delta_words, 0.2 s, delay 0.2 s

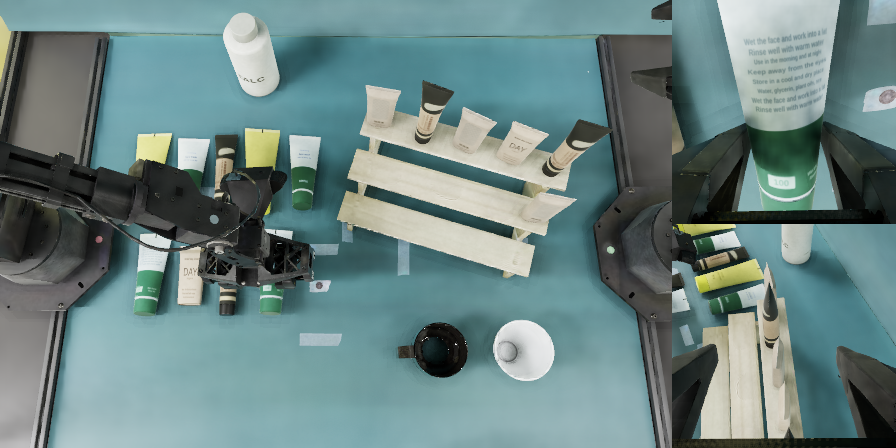R 257 374 258, -79 50 35, 41 0 91, 62. L -116 748 123, 13 98 -12, 99 -13 -1, 35. Camera 778, -3 96 27, 100 3 0

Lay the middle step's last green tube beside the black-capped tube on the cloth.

R right 0 tipaway 0 L left 6 down 17 away 2 ccw 2 tipleft 3 close 12
